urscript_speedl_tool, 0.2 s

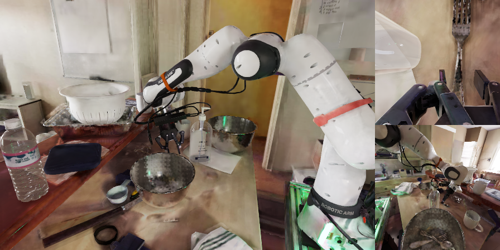R -46 488 850, 26 92 -29, -94 18 -28, 43. Camera 528, 1 38 93, 100 -3 0

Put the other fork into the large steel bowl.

speedl(in_tool([0.002, 0.000, 0.040, 0.01, -0.02, 0.00]), a=5)
rq_move(133)
